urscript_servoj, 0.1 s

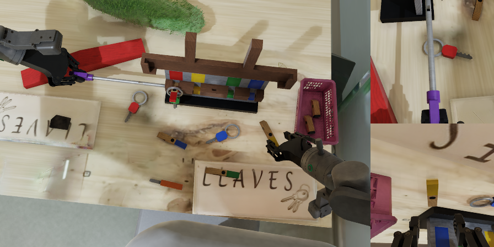R joints 84 60 -127 -126 -86 -13 35, 344 -135 60, 46 32 -83, -56 83 0, 39. L joints -67 68 91 -62 -45 -18 -75, 410 353 92, 4 -71 -71, -100 -6 0, 10. Camera 130 53 841, 27 5 -96, 17 -99 0
servoj([1.4715, 1.0434, -2.2118, -2.2034, -1.5011, -0.2263, 0.6160]) # right
rq_move(116) # right
servoj([-1.1620, 1.1858, 1.5918, -1.0771, -0.7855, -0.3227, -1.3118]) # left
rq_move(220) # left

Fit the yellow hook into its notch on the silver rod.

servoj([1.4464, 1.0205, -2.2161, -2.1894, -1.5164, -0.2005, 0.6467]) # right
rq_move(149) # right
rq_move(255) # left
